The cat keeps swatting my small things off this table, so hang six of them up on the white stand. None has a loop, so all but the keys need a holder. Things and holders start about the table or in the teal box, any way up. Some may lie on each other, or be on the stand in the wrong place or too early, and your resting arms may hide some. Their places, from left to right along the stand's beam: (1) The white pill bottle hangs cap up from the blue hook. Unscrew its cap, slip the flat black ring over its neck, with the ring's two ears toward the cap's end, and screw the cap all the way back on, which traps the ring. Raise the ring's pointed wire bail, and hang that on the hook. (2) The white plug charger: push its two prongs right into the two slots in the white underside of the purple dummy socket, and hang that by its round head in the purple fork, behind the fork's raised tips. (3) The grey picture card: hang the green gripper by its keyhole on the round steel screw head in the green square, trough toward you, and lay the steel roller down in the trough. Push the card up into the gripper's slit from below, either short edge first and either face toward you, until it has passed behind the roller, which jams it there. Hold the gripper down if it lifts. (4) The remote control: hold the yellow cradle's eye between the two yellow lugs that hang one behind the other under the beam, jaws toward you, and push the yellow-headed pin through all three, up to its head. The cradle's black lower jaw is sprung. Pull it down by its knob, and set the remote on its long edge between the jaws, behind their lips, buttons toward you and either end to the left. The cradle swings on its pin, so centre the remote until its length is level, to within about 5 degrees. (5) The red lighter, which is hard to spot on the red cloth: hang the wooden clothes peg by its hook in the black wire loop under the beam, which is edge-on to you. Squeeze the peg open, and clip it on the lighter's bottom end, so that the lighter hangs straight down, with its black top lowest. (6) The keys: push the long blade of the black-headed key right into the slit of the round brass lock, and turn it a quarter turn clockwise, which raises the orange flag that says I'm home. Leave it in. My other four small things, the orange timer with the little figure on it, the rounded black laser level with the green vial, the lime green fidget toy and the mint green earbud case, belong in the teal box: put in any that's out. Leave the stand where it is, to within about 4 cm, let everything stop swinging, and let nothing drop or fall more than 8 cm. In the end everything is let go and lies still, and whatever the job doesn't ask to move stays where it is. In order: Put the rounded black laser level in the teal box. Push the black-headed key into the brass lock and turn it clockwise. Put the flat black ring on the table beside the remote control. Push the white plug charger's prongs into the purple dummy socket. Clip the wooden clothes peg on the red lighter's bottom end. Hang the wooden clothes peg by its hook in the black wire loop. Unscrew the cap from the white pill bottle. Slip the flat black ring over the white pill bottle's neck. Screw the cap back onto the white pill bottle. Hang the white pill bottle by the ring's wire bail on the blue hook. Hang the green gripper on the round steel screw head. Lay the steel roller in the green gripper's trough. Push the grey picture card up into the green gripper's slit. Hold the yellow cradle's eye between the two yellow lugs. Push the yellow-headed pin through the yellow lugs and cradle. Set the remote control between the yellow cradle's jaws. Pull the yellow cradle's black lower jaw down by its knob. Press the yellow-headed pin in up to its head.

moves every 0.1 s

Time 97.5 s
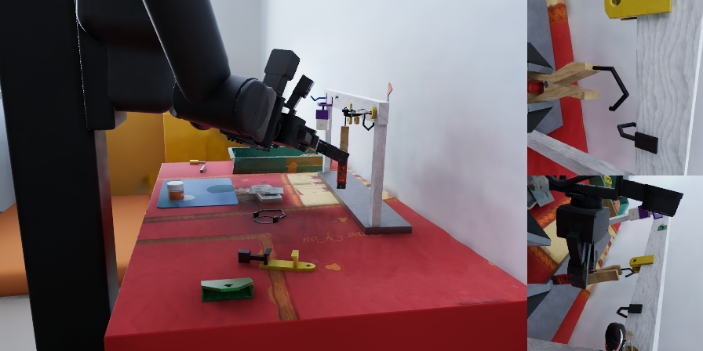C514 R521537471553537577580510440037e465454384 L546550493589541478482486403026e446526574

L504505491501500499490
L504504493e514497500
L503503493501501500490e515497502
L504502494
